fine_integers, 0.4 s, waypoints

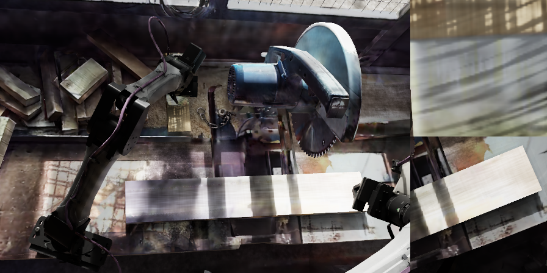R 275 -402 318, 46 0 -89, -1 -100 0, 90. L 539 143 22, 34 17 -92, 34 -94 -5, 88. Camera -10 -6 968, 41 0 -91, 30 -95 13
27517,-40162,31778,30491,-230,7520,8960,53856,14251,2240,-29313,-4993,-5664,8833

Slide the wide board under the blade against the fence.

27516,-40155,31782,30493,-233,7523,8960,50099,12342,10810,-29585,-5157,-6341,8870
